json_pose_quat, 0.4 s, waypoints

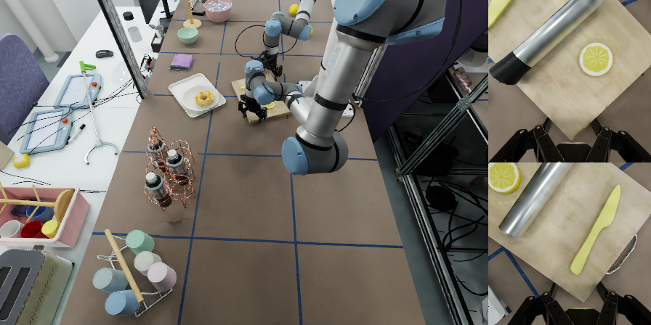R 292 -159 11, -1 -2 -100, 84 -55 0, 85. L 385 174 12, 0 1 -100, -90 43 1, 84. Camera 389 1110 1006, 3 -56 -83, -100 -3 -1
{"right": {"position": [0.292, -0.159, 0.011], "rotation": [0.006, 0.880, 0.474, -0.007], "gripper": 0.085}, "left": {"position": [0.385, 0.174, 0.012], "rotation": [0.003, -0.535, 0.845, 0.005], "gripper": 0.084}}

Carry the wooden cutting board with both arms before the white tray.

{"right": {"position": [0.292, -0.152, 0.012], "rotation": [0.001, 0.880, 0.475, -0.001], "gripper": 0.088}, "left": {"position": [0.382, 0.166, 0.010], "rotation": [-0.002, -0.531, 0.847, 0.001], "gripper": 0.088}}
